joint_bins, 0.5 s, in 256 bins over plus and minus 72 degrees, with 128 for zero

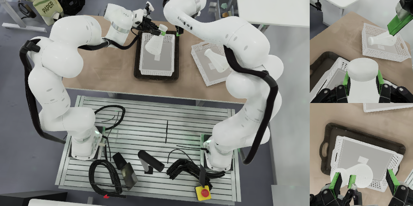R joints 7 14 31 -86 -13 101 109, 548 -76 270, 9 -6 -99, -93 -37 -6, 81. L joints 8 15 -36 -112 -72 140 85, 587 -3 195, 14 -86 -49, -86 -36 37, 47. Camera -240 -9 1137, 37 1 -93, 8 -100 2

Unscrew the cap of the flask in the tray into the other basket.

138 146 124 149 126 121 160 255 138 141 125 129 107 107 180 19
